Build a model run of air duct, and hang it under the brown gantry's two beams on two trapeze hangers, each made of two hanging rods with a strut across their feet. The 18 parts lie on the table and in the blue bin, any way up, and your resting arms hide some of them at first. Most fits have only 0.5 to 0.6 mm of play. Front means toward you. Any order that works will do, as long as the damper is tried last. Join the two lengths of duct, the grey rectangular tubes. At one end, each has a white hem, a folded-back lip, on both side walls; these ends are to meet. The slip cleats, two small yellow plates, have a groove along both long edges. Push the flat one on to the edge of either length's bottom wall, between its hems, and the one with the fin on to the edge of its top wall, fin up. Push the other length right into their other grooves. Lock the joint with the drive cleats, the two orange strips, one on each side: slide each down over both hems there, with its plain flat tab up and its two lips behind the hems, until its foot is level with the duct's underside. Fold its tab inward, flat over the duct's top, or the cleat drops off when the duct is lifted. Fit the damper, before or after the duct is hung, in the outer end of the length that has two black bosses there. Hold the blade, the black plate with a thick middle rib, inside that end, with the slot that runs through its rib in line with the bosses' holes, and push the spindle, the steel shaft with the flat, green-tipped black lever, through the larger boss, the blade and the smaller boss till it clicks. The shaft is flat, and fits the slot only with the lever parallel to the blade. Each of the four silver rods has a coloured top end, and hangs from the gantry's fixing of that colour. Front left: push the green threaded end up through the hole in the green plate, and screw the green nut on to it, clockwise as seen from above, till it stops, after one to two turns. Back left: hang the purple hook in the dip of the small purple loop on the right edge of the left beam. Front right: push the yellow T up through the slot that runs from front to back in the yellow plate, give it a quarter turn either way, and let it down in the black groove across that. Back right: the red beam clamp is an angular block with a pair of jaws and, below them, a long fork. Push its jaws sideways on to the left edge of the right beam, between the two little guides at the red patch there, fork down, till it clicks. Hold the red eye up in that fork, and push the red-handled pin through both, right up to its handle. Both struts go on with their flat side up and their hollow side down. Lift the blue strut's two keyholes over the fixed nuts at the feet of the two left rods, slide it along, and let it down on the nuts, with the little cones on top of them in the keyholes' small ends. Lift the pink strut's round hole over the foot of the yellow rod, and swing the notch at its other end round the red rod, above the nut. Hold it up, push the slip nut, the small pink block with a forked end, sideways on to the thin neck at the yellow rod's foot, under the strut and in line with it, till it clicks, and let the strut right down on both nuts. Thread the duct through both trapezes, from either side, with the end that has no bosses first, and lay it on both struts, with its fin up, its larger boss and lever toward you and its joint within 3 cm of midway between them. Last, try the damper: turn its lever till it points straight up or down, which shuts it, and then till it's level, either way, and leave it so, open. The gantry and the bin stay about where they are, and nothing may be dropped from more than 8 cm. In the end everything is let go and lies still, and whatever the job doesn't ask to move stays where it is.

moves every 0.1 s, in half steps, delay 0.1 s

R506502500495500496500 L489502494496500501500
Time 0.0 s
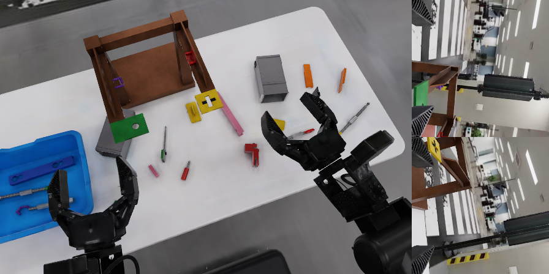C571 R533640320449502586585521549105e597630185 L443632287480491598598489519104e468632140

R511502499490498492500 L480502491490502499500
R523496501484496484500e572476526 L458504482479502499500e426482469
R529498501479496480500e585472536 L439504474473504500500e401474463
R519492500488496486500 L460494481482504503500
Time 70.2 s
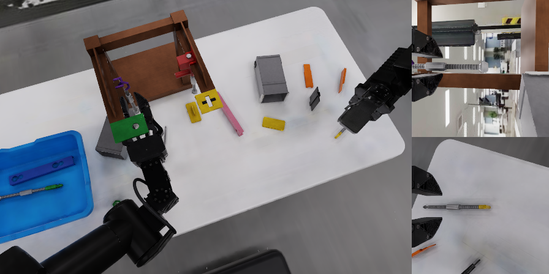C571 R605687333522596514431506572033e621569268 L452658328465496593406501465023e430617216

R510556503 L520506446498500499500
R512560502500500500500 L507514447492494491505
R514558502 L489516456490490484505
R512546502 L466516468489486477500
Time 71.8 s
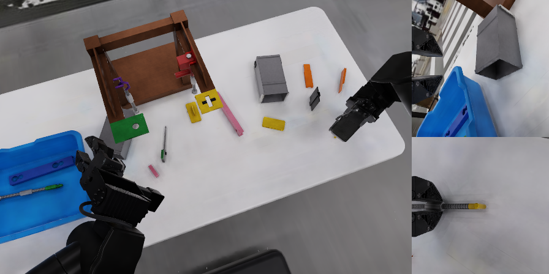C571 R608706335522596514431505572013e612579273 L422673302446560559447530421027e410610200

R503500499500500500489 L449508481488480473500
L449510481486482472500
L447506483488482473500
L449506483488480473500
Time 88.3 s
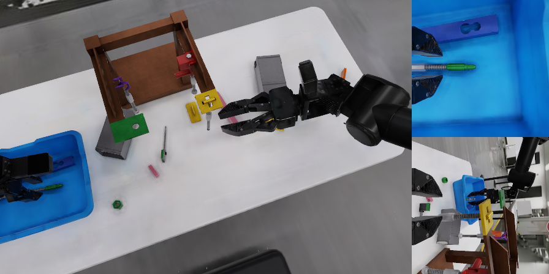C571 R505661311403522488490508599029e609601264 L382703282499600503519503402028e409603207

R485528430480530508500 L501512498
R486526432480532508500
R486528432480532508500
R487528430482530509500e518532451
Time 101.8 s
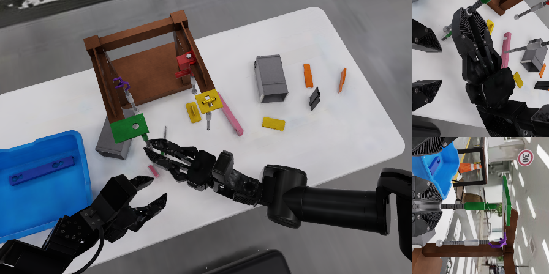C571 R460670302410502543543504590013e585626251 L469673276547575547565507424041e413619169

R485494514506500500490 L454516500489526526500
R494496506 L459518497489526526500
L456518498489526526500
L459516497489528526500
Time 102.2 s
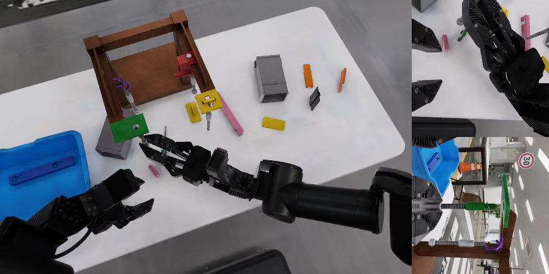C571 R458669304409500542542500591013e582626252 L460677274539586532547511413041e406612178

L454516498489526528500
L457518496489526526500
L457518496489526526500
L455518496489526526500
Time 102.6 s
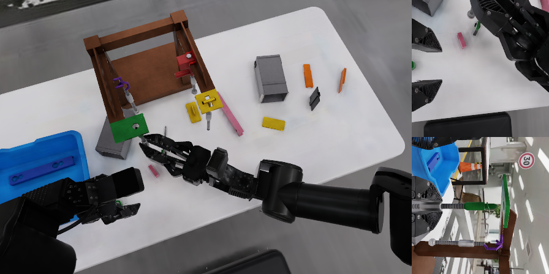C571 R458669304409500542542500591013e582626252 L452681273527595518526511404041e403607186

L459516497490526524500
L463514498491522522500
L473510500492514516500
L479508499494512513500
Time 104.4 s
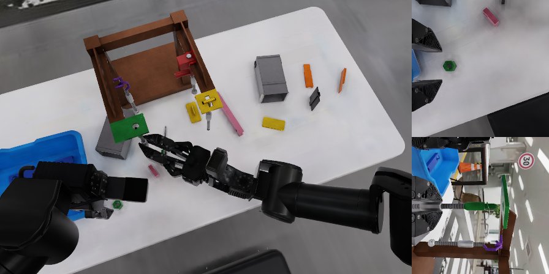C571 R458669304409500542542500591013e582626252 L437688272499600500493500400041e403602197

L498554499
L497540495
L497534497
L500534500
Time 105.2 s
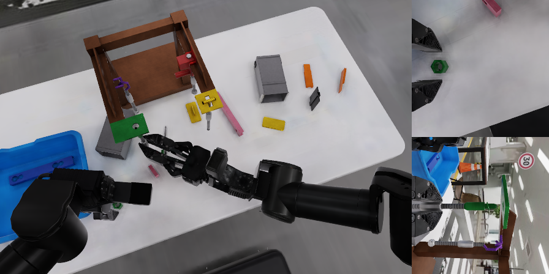C571 R458669304409500542542500591013e582626252 L437701272499600500493500400041e407607198

L501518496
L501516498
L501516498
L501516498
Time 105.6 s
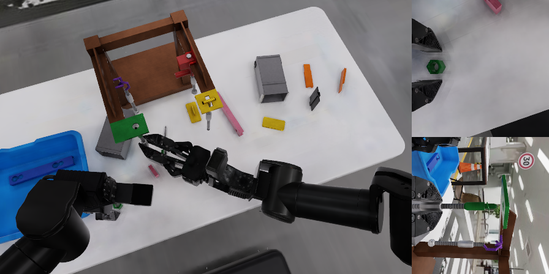C571 R458669304409500542542500591013e582626252 L437704272499600500493500400041e408608199

L501514498
L501508498500502500460
L501504498500502500460
L501502498500500500470
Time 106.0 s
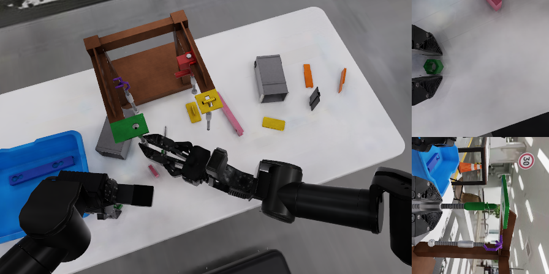C571 R458669304409500542542500591013e582626252 L437706272499600500492500400026e408608199

L501502498500500500479
L501502498500500500479
L501502498500500500479
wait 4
L501490498
L501478498
L500450500499498502490
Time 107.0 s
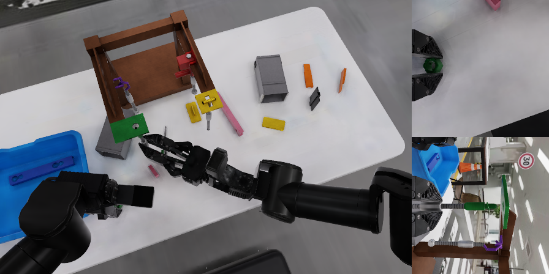C571 R458669304409500542542500591013e582626252 L437705271499600500492500400022e408608199

L499428504499498504490
L491406508492496510490
L483396507484492516490
L482388511482490517490
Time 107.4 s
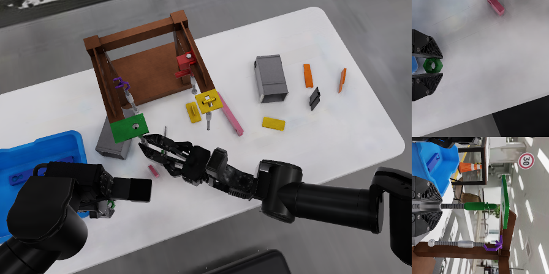C571 R458669304409500542542500591013e582626252 L435691270494600493496493400022e406603201

L480386510479490518490
L478386510480488521490
L475388511480488521490
L476390509480488521490e503350587
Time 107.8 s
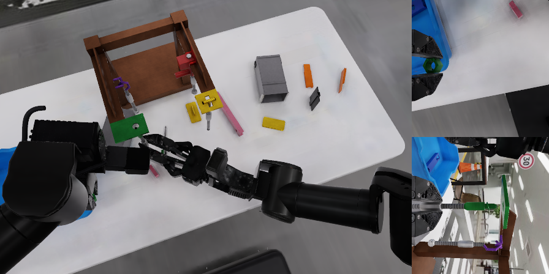C571 R458669304409500542542500591013e582626252 L432668270482595475506476403022e407593212

L464382513483488526490
L474396517487486521490
L485410520492482516490
L499430523500478513490
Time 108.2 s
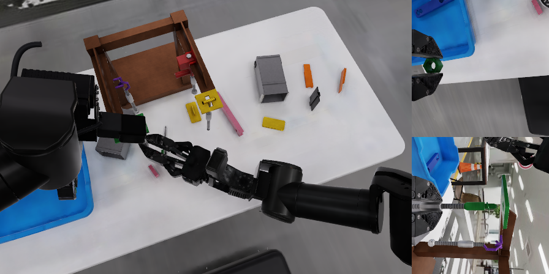C571 R458669304409500542542500591013e582626252 L428648271474588461519465408022e410568226

L510442527504474508490
L526460530510470503490
L534472538516468501490
L543480535520468498490e529476520
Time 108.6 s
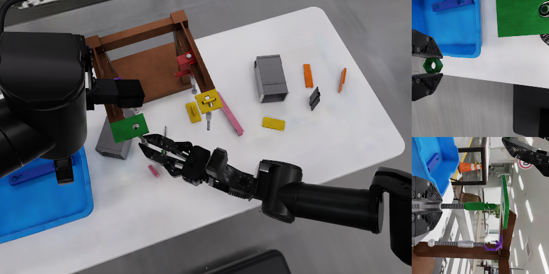C571 R458669304409500542542500591013e582626252 L432638277477589460539471413022e417558233

L543482535520468496490e530476518
L539476540521470499490
L542480539520468498490
L548484535518468495490
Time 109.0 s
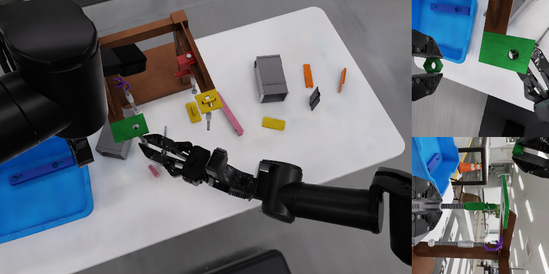C571 R458669304409500542542500591013e582626252 L440634284487594470559483421022e423555236

L545484536520468496490
L545484536520468496490e558420517
L548470547526462498490e566412515
L557464552530456499490e567420514
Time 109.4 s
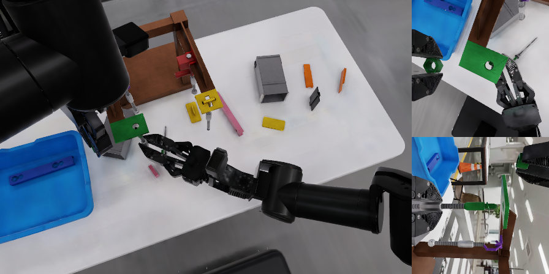C571 R458669304409500542542500591013e582626252 L447634289494597477571488431022e429551239

L560462553530456499490e560436511
L556462548526462498490e546452507
L550464546524466497490e534466505
L538468540520472498490e525474502
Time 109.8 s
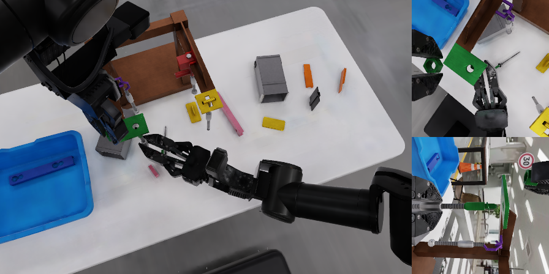C571 R458669304409500542542500591013e582626252 L455631295498599488583495445022e436544241

L522478530515478499490
L510488522510486501490
L506492513506490500490
L508492509504494499490e512474496
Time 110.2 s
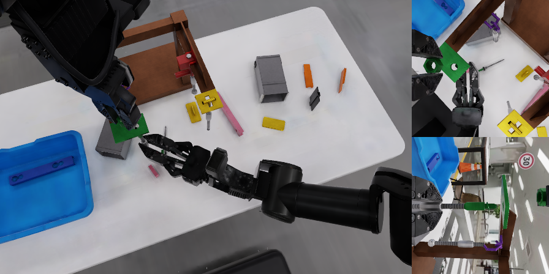C571 R458669304409500542542500591013e582626252 L460628300500600497590499457022e438540241

L505494510504494499490e515472494
L505492510504494501490
L505494510504492501490
L506494508504496499490
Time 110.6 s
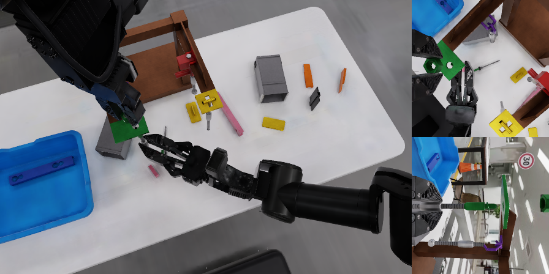C571 R458669304409500542542500591013e582626252 L461627301501600500592499461022e440537240

L499496504
hold
L502496501
L501496503
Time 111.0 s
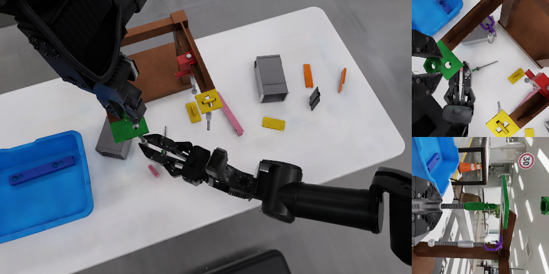C571 R458669304409500542542500591013e582626252 L461627302500600501593500462022e440536240

L501496503
L502496501
hold
hold
hold
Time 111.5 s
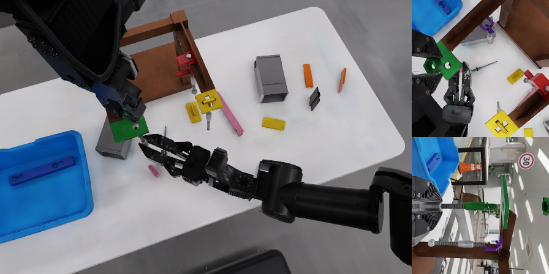C571 R458669304409500542542500591013e582626252 L461627302501600501593500462022e440536240

hold
R503496499
R504490499499498502490
R504490501
R504494501
hold
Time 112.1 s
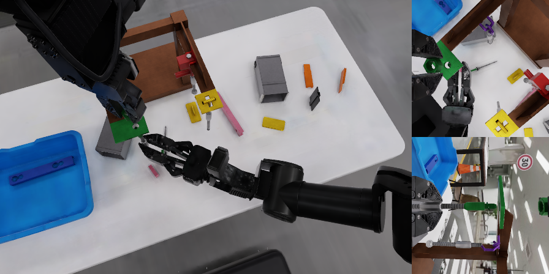C571 R458667303409500541541500591013e583626252 L462627302501600501593500462022e440536240

R503500503
R501498503
R501492503
R502486501
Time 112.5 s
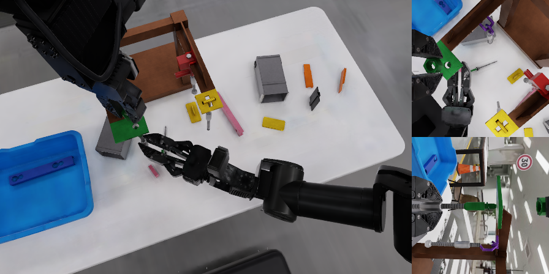C571 R458666303409500541541500591013e583626252 L462627302501600501593500462022e440536240

R502490501
R502492501
R502490501
R502490501
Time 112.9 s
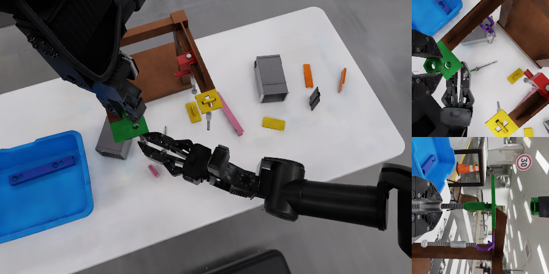C571 R458664303409500541541500591013e585625253 L462627302501600501593500462022e440536240

R500490500
R500488500
R502490501
R502490501
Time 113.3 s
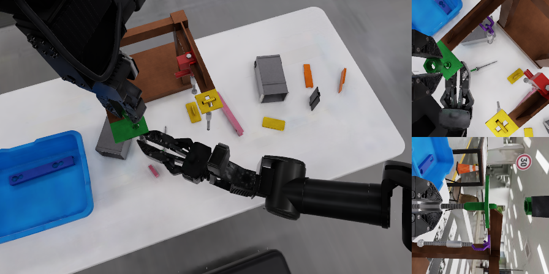C571 R458662303409500541541500591013e586624254 L462627302501600501593500462022e440536240

R502488501
R500490500
R500490500
R502490501
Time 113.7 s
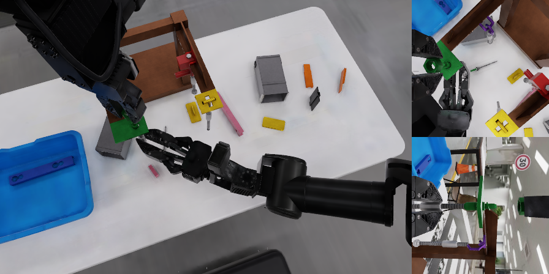C571 R458660303409500541541500591013e587623255 L462627302501600501593500462022e440536240

R500490500
R500492500
R502490501
R500490500
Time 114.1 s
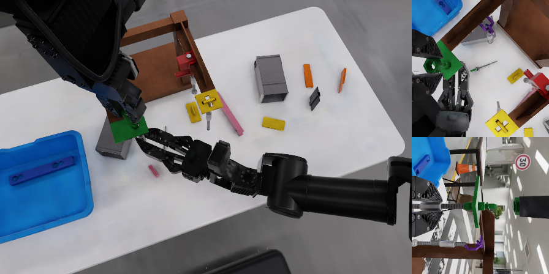C571 R458658303409500541541500591013e588622255 L462627302501600501593500462022e440536240

hold
hold
hold
L500506500
L500512500
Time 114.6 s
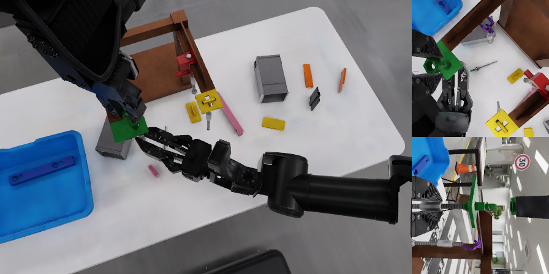C571 R458657303409500541541500591013e589622255 L462627302501600502593500462022e440536240

L498512499
L498516499
L497518501
L496520499497500501490
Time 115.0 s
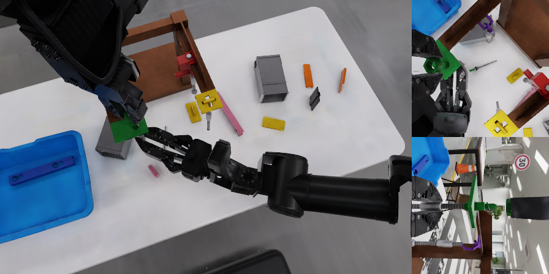C571 R458657303409500541541500591013e589622255 L462628302501600502593500462022e440537240

L496512499
L499508497
L498508499
L498508499
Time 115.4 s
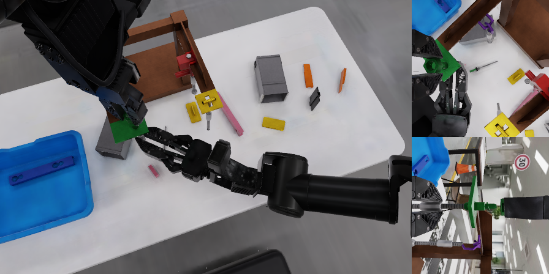C571 R458657303409500541541500591013e589622255 L461630302501600501593500462022e440538241

L498506499
L500508500e506496500
L500512500e506498502
L498512499
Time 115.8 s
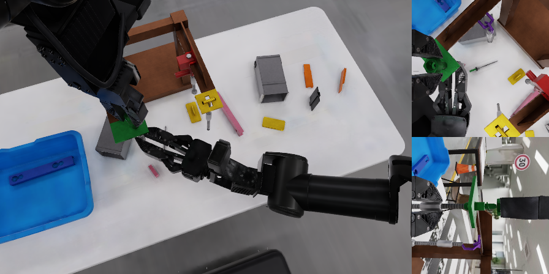C571 R458657303409500541541500591013e589622255 L461632302501600501593500462022e440538241

L498512499
L499514497
L499514497
L498514499
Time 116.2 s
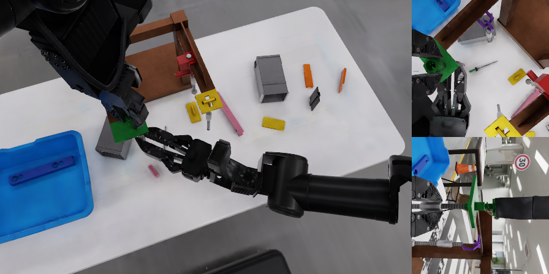C571 R458657303409500541541500591013e589622255 L461633303501600501593500462022e440538241

L499514497
L498514499
L500500500
R500494500 L500500500
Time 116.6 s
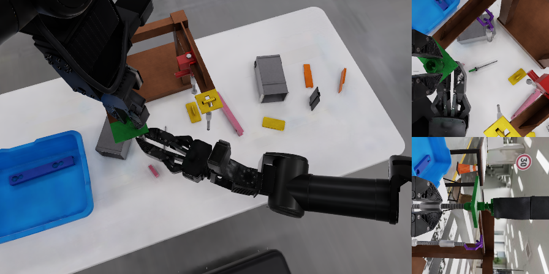C571 R459658303409500541541500591013e589622255 L462634303501600501593500462022e440539241

R499496502
hold
L500502500500516500490
L500502500500532500490
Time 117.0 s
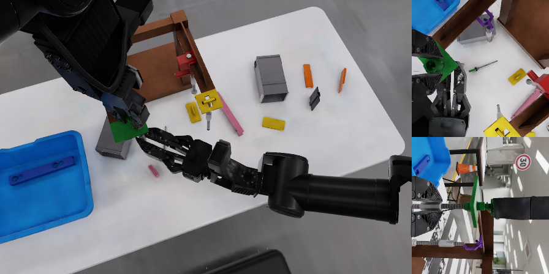C571 R459658303409500541541500591013e589622255 L461634303500600501592500460022e440539241

L505502497500536500490
L506502496500536500490
L505500497500538500490
L503498497500538500490
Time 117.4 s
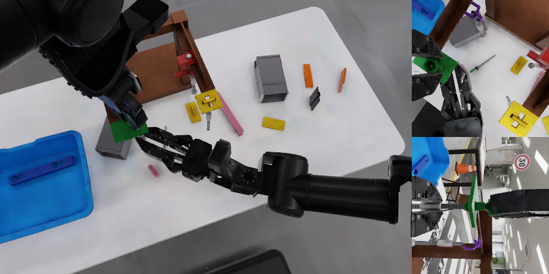C571 R459657304409499541541500591013e589622255 L461635303500600501578500438022e438538240

L503500497500538500490
L503502499500536500490
L503502499500536500490
L501500498500538500490e476502490
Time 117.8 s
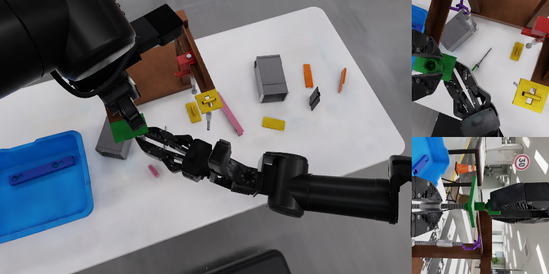C571 R459657304409499541541500591013e589622255 L461635303500600501558500419022e436536238

L501498498500538500490e472504489
L505502497501536498490
L503504497501536498490
L503500499500538500490
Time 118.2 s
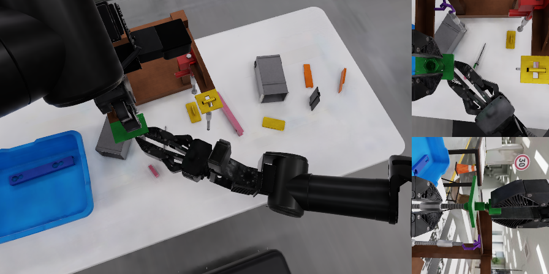C571 R458657304409499541541500591013e589622255 L461634303501600501534501406022e432535236

L503500499500538500490
L501500498500536500490
L500500500500536500490e478510491
L502500501500538500490e477514493
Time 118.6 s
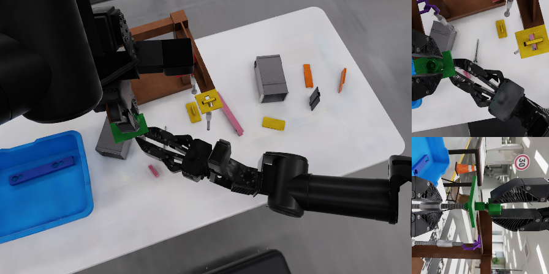C571 R458657304409499541541500591013e589622255 L461634303501600501507501400022e429534234

L505504497499536497490
L503502497500536500490
L501502496500536500490
L501502498500536500490
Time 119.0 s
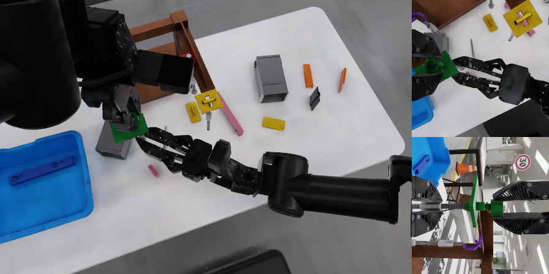C571 R459658304409500541541500591013e589622255 L461634303501600501479501402022e425536232

L501500498498536499490
L498502499498536499490
L498504499500536500490e485520499
L498504499500536500490e487522500
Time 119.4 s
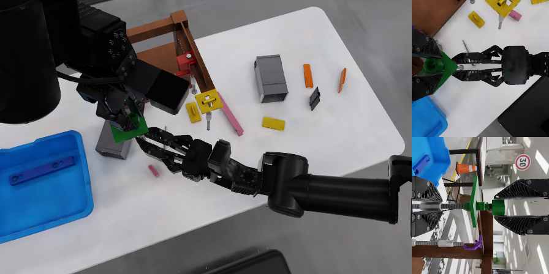C571 R459658304409500541541500591013e589622255 L461634303501600501453501412022e424537232

L503502499498536499490
L500502500500534500490
L499502502500534500490
L500502500500536500490
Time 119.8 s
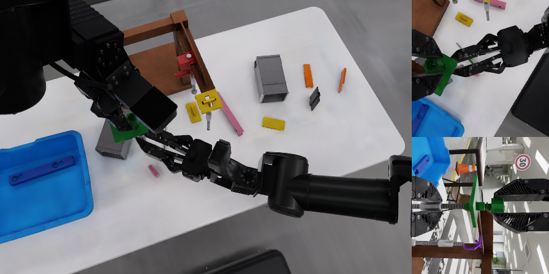C571 R459658304409500541541500591013e589622255 L461634303501600501431501428022e422541232

L497502501500536500490
L500502500500536500490
L501502503500536500490
L501502503500536500490
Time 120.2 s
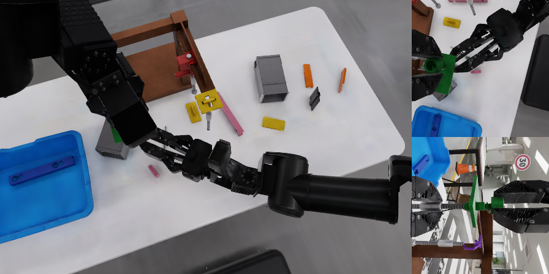C571 R459658304409500541541500591013e589622255 L461634302500600500414501450022e423543234

L501504503501520498490e500520506
Le496514501
hold
L500500500
